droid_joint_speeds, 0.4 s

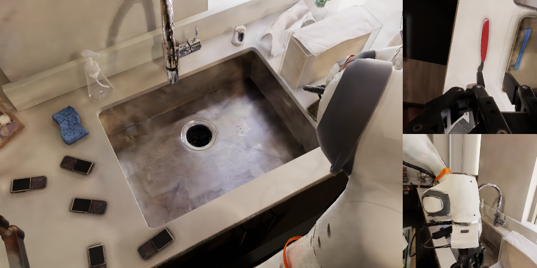R joints -7 2 -48 -144 -7 157 26, 292 -426 122, 6 -20 -98, 97 24 1, 30. Camera -4 206 961, 45 -21 -87, -42 -91 0

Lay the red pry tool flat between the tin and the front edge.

[0.00, 0.00, 0.00, 0.00, 0.00, 0.00, 0.00, 0.65]
